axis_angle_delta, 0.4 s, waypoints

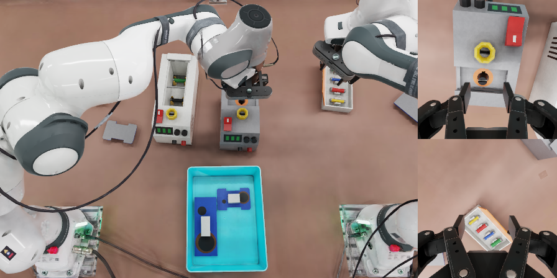R 423 -330 282, 0 0 -100, 76 65 0, 62. L 408 -70 199, 0 0 -100, -4 100 0, 46. Camera -38 27 1054, 32 1 -95, -1 -100 -1

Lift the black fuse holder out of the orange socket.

right position: 0.0 0.0 0.0; rotation: -0.03 0.03 1.00 0.3; gripper: 6.3
left position: 2.2 -0.8 -3.8; rotation: 0.05 0.24 -0.97 1.3; gripper: 4.6
